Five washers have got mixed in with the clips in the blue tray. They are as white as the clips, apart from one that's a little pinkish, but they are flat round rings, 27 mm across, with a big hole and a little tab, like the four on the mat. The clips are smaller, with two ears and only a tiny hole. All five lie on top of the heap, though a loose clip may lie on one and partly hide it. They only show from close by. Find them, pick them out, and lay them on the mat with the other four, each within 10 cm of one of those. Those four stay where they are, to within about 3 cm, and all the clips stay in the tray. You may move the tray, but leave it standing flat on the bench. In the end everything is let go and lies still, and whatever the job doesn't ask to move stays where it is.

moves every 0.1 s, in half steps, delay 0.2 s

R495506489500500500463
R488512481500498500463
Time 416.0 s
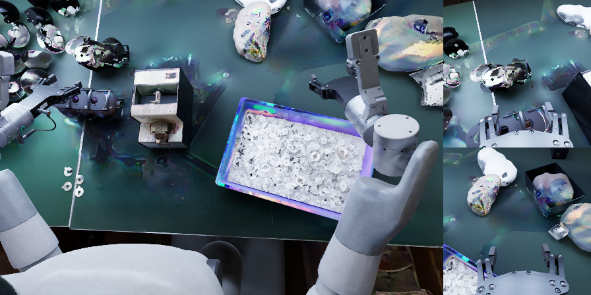C575 R538663326481559578597499524071e528656205 L375662335523557579596501471071e384658215

R485514474498474492474
R485514474499452485492
R499516476498444479500
R500518478497444479500
R499514480498444479500
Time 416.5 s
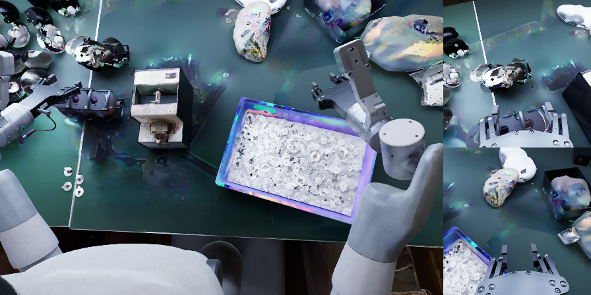C575 R534665321467560573588493546036e536653201 L375662335523557579596501471071e384658215

R499510485499444480500e604432516
R498508487499444480500e604422525
R508512485497444477500
R502508486498444479500
R502504490499446480500e556436555
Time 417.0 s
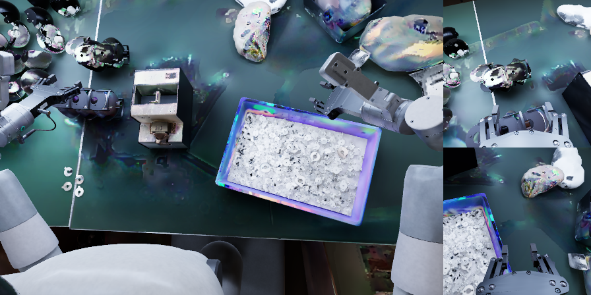C575 R531668316445568549552481584035e558639206 L375662335523557579596501471071e384658215

R501502493502444481500e563412556
R507504492500444478500
R509502491500444478500
R506496495501444479500
R512494496503446479500
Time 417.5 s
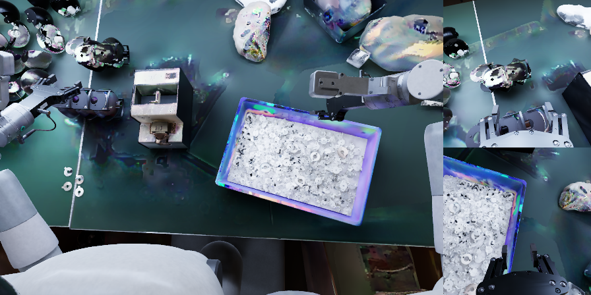C575 R529672311439578517499478598035e571621219 L375662335523557579596501471071e384658215

R510490502505444479500
R506488504505444479500
R504488504505442479500e485412579
R498486505504440480500
R497488504504442480500
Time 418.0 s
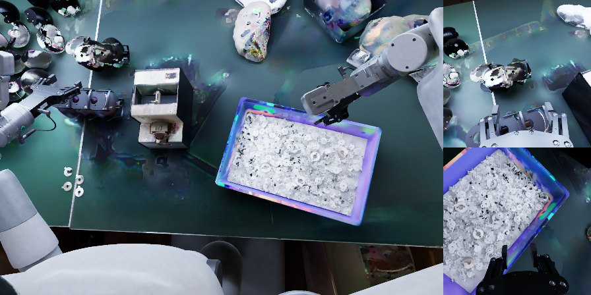C575 R529674306449586490454482587035e574602235 L375662335523557579596501471071e384658215

R494492501504442480500
R493498495504442480500
R490502489502442481500
R487508482500440482500
R485510478501464488500
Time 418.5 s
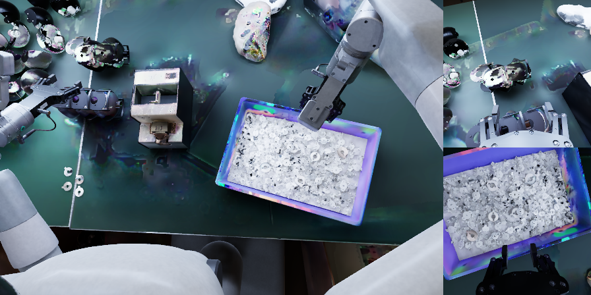C575 R528675304478593470412494547035e567586252 L375662335523557579596501471071e384658215

R482510478501488497500
R493506486e498482501
R499504494e494482505
R501496502
R496496502
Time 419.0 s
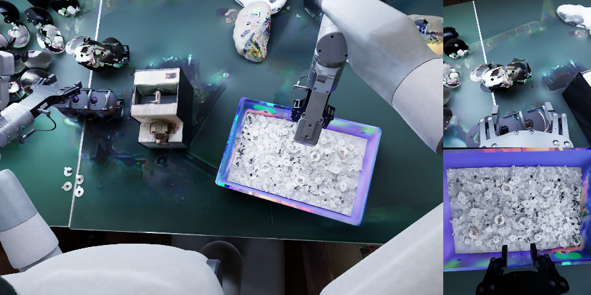C575 R525677299490594467404499528035e564583256 L375662335523557579596501471071e384658215

hold
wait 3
R507510488 L491492500
R513518476502502499500 L480486501
R523538460513524491500 L462470503
R528552448525544483500e554496420 L448460503
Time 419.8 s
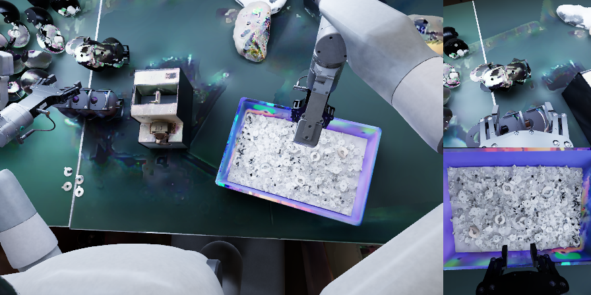C575 R526678298491594468404500527035e565582255 L375661334523557579596501471071e382657216

R524558446530552483500e551500414 L436450505
R522558458531552482500 L430448503
R513556471523538488500 L433448504
R507554474513524494500 L437452504e430466508
R505540487505510497500 L453464503e440470501
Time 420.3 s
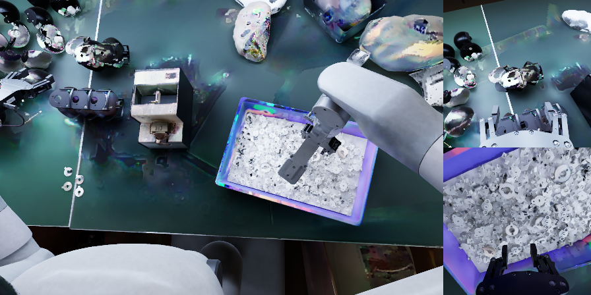C575 R531691290497600494421502561035e574583240 L362651335524557579596501471071e371654220

R502526490 L462478501
R503512496 L484492499
R502506499 L494496501
R503502501
R503502501
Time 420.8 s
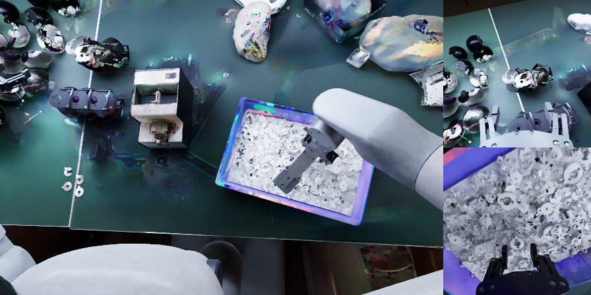C575 R531698287499600498425501566035e575585239 L353645335523557579596501471071e361649221

R503502501
R503502501
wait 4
R503504501
R502510499499502498500
R502510499
R501510497
R501512497
R501510497e503512496
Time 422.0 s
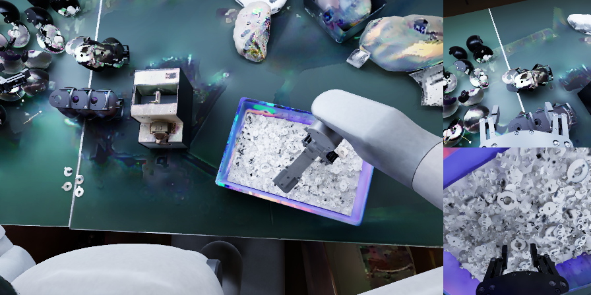C575 R532700287500600498426502567035e574586240 L353645336523557579596501471071e361649221

R499508498e502512495
R499506498
R501506497
R501504502
R500504500
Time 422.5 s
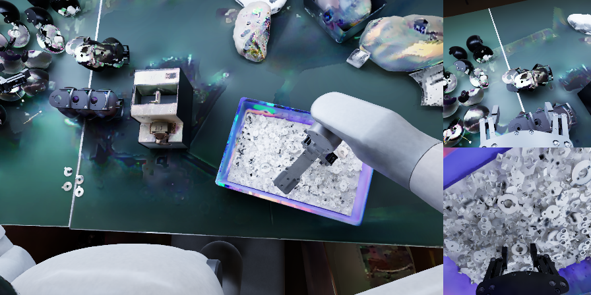C575 R532702287500600497426502567035e574588240 L353645336523557579596501471071e361649221

R498504501
R500500500
hold
R500498500
R499496498
hold
R500498500
R500502500
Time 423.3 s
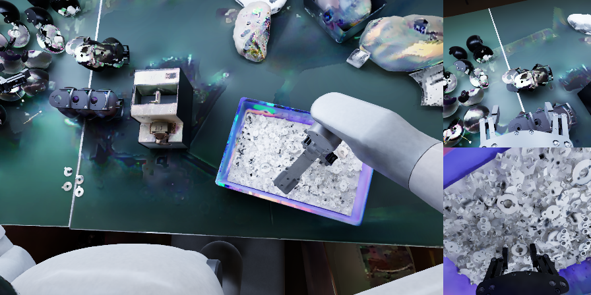C575 R532702287500600497426502567034e574588240 L353645336523557579596501471071e361649221

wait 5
R502502499
R502502499500500500482
R500504500500500500482
R502504499500500500487
R502502499500500500491
R502502499500500500491
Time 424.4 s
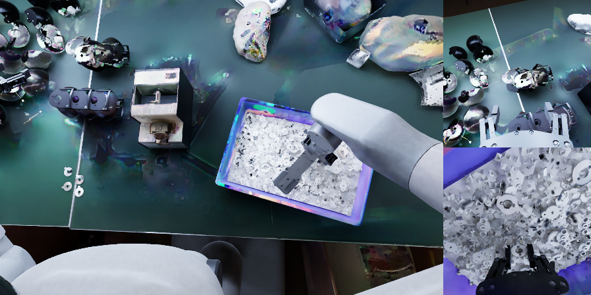C575 R532703287500600497426501567026e574588240 L353645336523557579596501471071e361649221

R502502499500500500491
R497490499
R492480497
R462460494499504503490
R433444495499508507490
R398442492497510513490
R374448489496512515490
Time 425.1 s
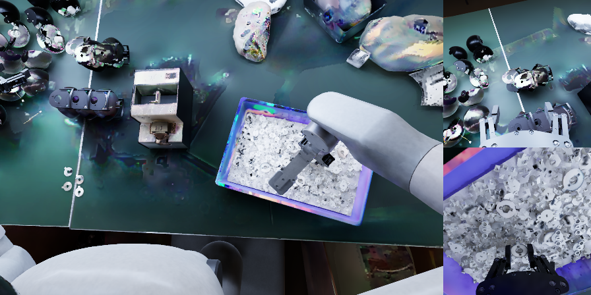C575 R528698285499600496428502569026e574587240 L353645336523557579596501471071e361649221

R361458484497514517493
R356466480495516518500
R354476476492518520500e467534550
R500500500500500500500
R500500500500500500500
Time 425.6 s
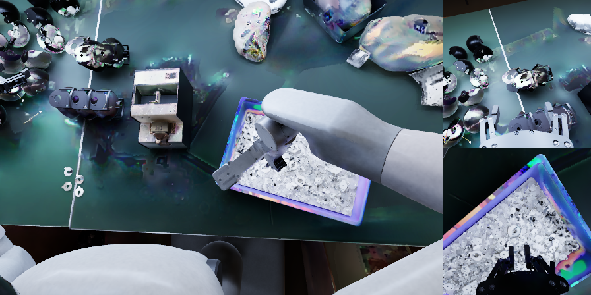C575 R497687282485599494441496580016e570587248 L353645336523557579596501471071e361649221

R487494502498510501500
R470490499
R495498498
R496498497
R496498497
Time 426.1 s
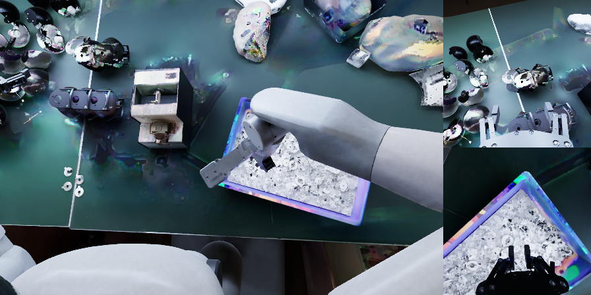C575 R494687282484598494443495582016e569590250 L353645336523557579596501471071e361649221

R513500498500500500524
R530504498500502500524
R560512499499528489517
R580516499499552480500
R578522495498560479500
R575528494497560477500
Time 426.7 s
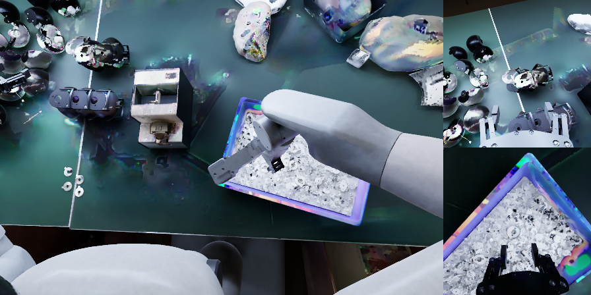C575 R502688282488599496453498588039e571590246 L353645336523557579596501471071e361649221

R557534494498542483500
R543538497499526489500
R527532496497514495500
R513524496
R504512498
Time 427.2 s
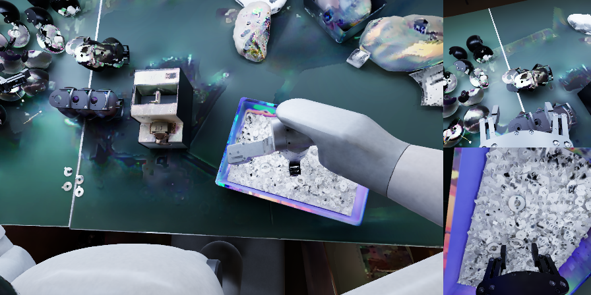C575 R516695282501600497490503599039e573592242 L353645336523557579596501471071e361649221

R499506498e502508495
Re502508495
hold
hold
R504498503
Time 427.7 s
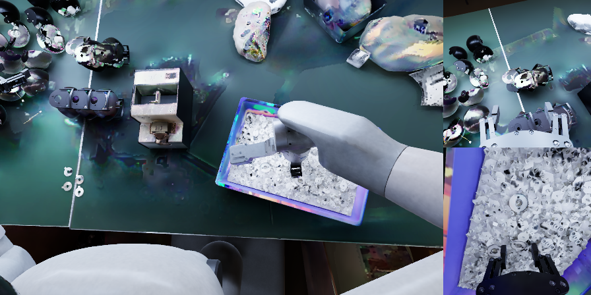C575 R517698281502600496491504599039e573594242 L353645336523557579596501471071e361649221

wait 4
R502506499503510505500
R501512497503522510500
R502516490501538515500
R501516493503548521500
R505516493501538515500
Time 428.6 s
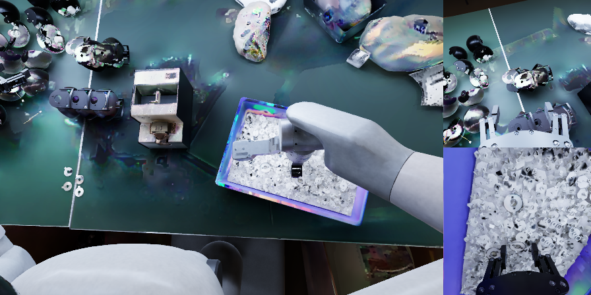C575 R517699282496600498502502600039e574595239 L353645336523557579596501471071e361649221

R506518490498524510500
R500512496500512504480
R502506495501504502480
R498500496500500500486
R498500496498500501489
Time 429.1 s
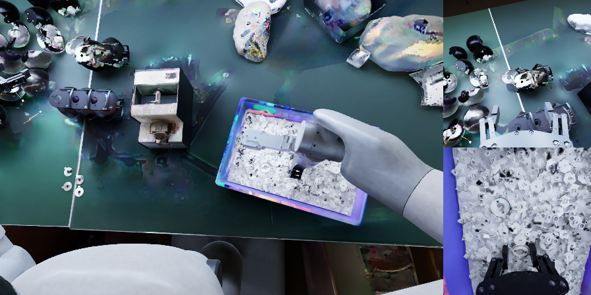C575 R517702281486599502526502597034e577597232 L353645336523557579596501471071e361649221

R496500497498498501489
R496500500500498500489
hold
hold
hold
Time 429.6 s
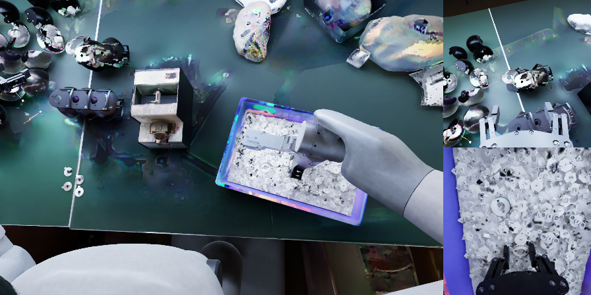C575 R517702281486599502526502597031e577597232 L353645336523557579596501471071e361649221

hold
R495488498
R492476497
R468456498502500504490
R445442498504500507490
R407442492504498512490
R381448490504496513490
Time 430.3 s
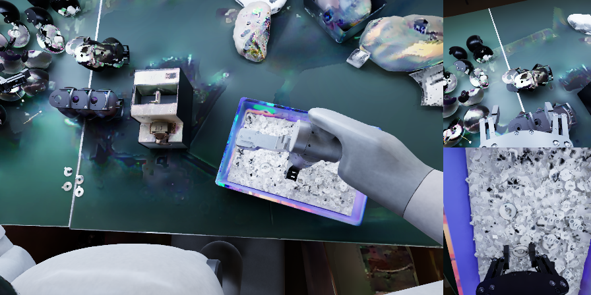C575 R513696280485599501525503597031e576597233 L353645336523557579596501471071e361649221

R361462484504492516490
R357474482503492519490
R353486479503492521490
R353494477503492521490
R353504473502492521490
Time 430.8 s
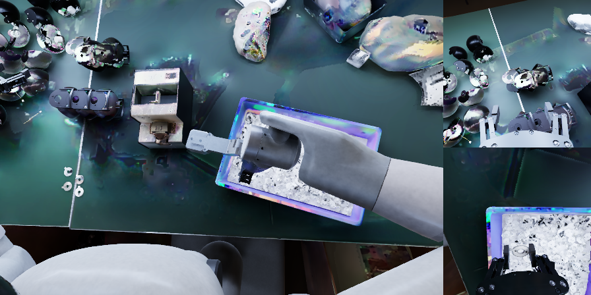C575 R482686278472596505523502597031e570604242 L353645336523557579596501471071e361649221

R353512474501492524490
R353518474501492524490
R354520476503494523490
R354520476503494523490
R354522476503494523490
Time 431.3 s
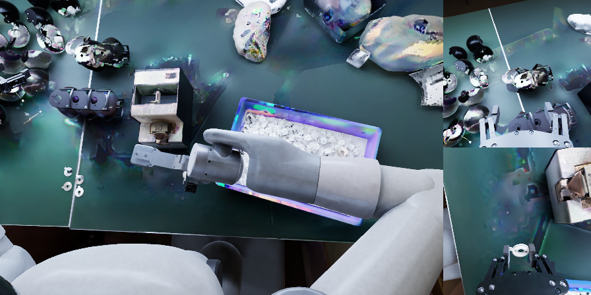C575 R447687273454589506516501599031e554622252 L353645336523557579596501471071e361649221

R356522475502492521490e407548524
R356522475501492520490e401542520
R358522479503494519490
R357522477502496517490
R368528476503496514490
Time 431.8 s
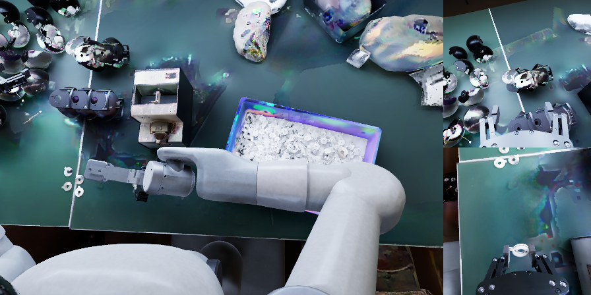C575 R411692269438578506510500599031e531635257 L353645336523557579596501471071e361649221

R377532481502496513490
R412538484500496509490
R438538488e443518479
R468538494e467518478
R479530493
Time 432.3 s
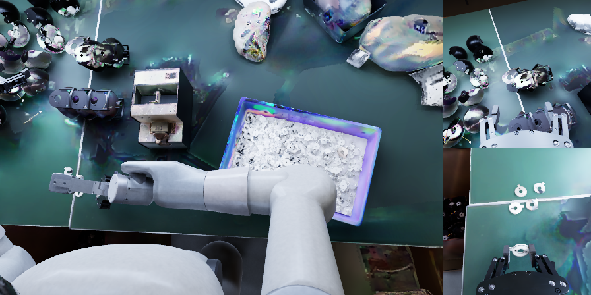C575 R383700265430571506507499600031e509642257 L353645336523557579596501471071e361649221

R491520500
R497516499
R499508498501500502514
R499504498501500502511
R502502499500500500508
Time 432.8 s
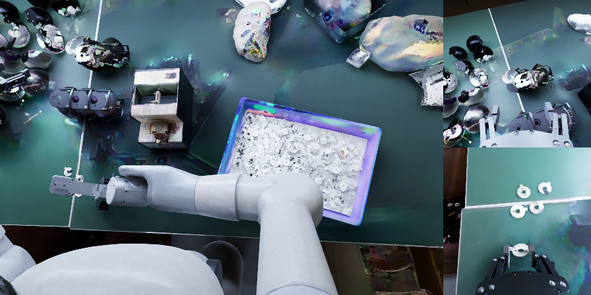C575 R379705265429570505507499600031e504644254 L353645336523557579596501471071e361649221

R503504501
R503504501
hold
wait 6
R503488501
R507474501
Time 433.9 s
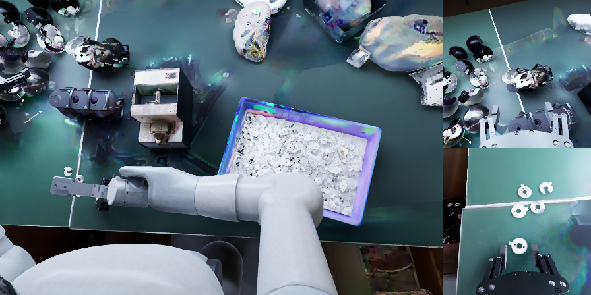C575 R379705264429570505507499600040e505644254 L353645336523557579596501471071e361649221

R538454508500500496500
R567444514500498491500
R605448522502498486494
R629458526501496479494
R643468527501494475500
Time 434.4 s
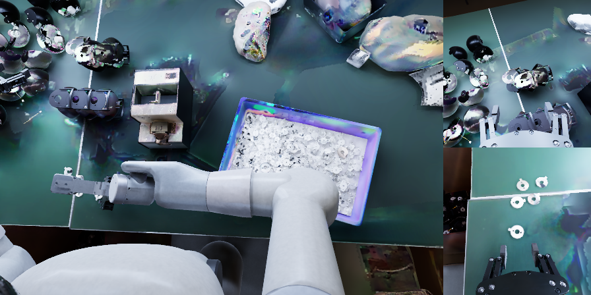C575 R389698265433574504505500600039e513641257 L353645336523557579596501471071e361649221

R645470531503494474500e592448519
R645474531501494470500e586438520
R645474531502494468500
R645472531504492467500
R646472528504492467500
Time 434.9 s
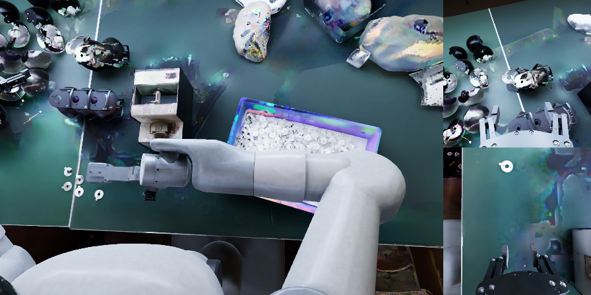C575 R424691269452588499499501600035e535629262 L353645336523557579596501471071e361649221

R647474532504492467500
R647474532504492467500
R649480535504492467500
R648484534503494470500e547382492
R646500533505494473500
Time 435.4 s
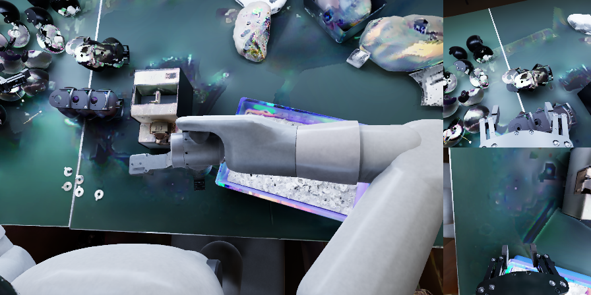C575 R457687273477597496492502600035e550608265 L353645336523557579596501471071e361649221

R644514534505494475500
R616536523501496479500
R589550518501500484500
R551550508500500491500
R526542503
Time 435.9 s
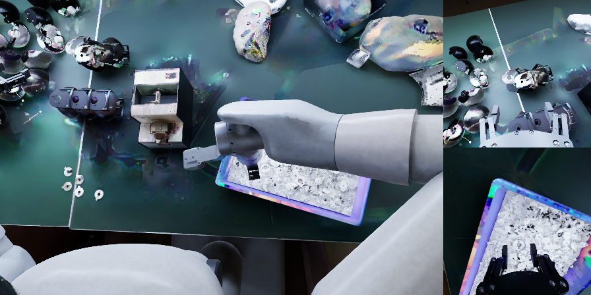C575 R494692280501600496487504599035e559588261 L353645336523557579596501471071e361649221

R509528500
R502518499
R497508499
R497504499
hold
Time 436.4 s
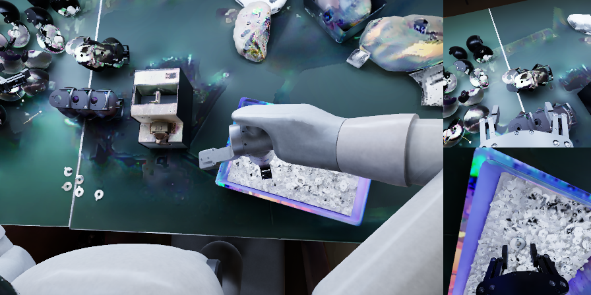C575 R500699280504600496487504599035e560590261 L353645336523557579596501471071e361649221

hold
R499504498
R501510497
R501508497
R499508498
R499510498
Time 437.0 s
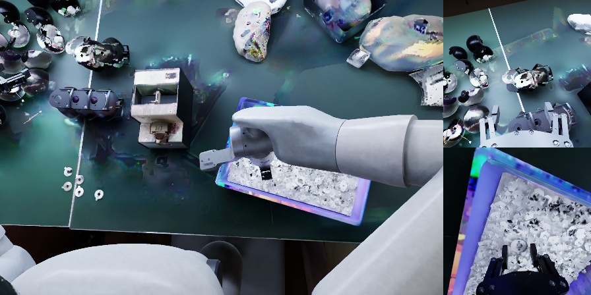C575 R500701280504600496487504599035e560590261 L353645336523557579596501471071e361649221

R499510498
R499506498
R498504501e491492509
R498504501e491490509
R499502503
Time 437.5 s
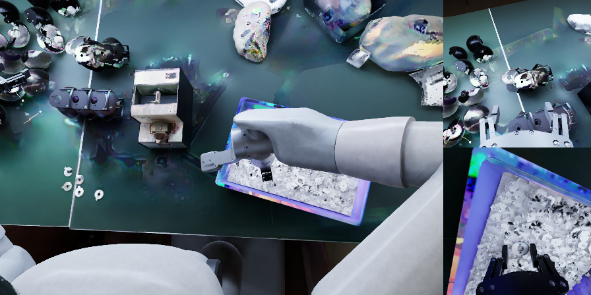C575 R500703280504600496487504599035e559592261 L353645336523557579596501471071e361649221

R499504503500498500482
R501504502500498500482
R501504497500498500488
R500502496499500498491
R500502496499500498491
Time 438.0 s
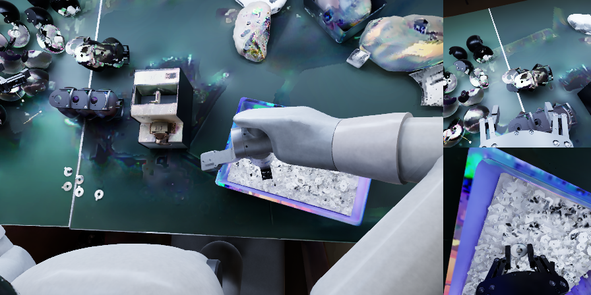C575 R500703281504600497486504599026e558590262 L353645336523557579596501471071e361649221

R500502496500500500491
R500502496
R500502496
R500502496
R500502496
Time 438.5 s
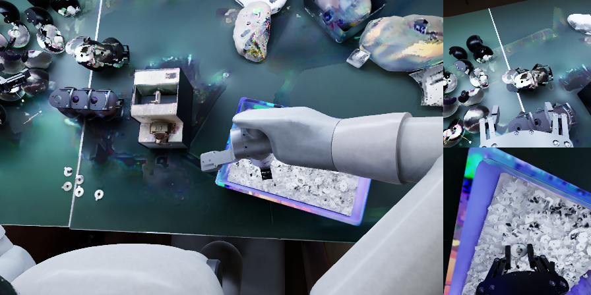C575 R500703281504600497486503599026e558590262 L353645336523557579596501471071e361649221

R497490495
R496478496
R473448495498502505490
R453426499501504511490
R411426500504506518490
R380434497503508525490
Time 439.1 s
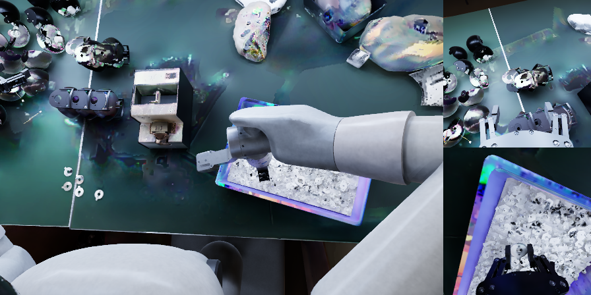C575 R496697279502600496487505599026e558589262 L353645336523557579596501471071e361649221

R359460490502506530490
R352482486503508532490
R350500481501508533490
R351510478500510536490
R351518478499510538490
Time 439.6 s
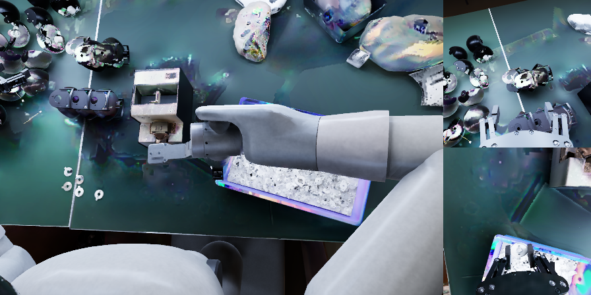C575 R465685279478598501495498600026e554598264 L353645336523557579596501471071e361649221

R352522475499510538490e445590498
R353522477499512538490e439586494
R351520478499512538490
R353520477498510537490
R351520478500510536490
